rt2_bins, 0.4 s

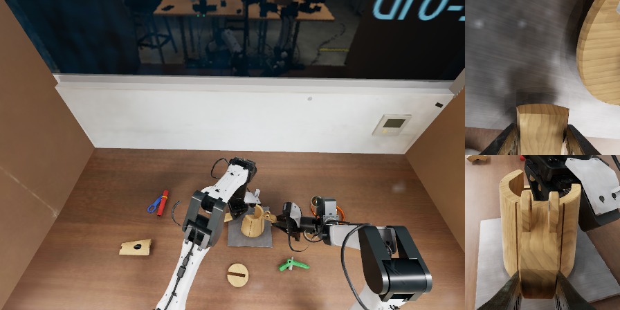R 342 -83 90, 25 90 -36, 96 -27 0, 21. L 397 70 31, -21 11 -97, -93 -32 16, 33. Camera -45 70 889, 66 1 -75, 3 -100 1

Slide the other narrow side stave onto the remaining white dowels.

0 128 128 127 128 129 128 211 129 129 138 130 129 128 255
